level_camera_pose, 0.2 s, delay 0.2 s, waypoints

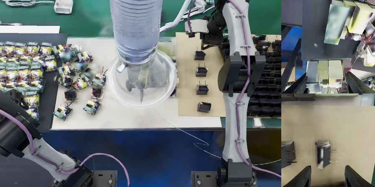R 239 821 587, -20 98 3, 1 -3 100, 42. L -393 839 305, 30 95 6, -25 2 97, 43. Camera 909, 0 91 41, 100 0 0
R560705397480598503501497600042 L402710326530595506475502597043

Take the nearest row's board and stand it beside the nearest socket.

R562700377488599500515501599068 L422700314524597501490501599032
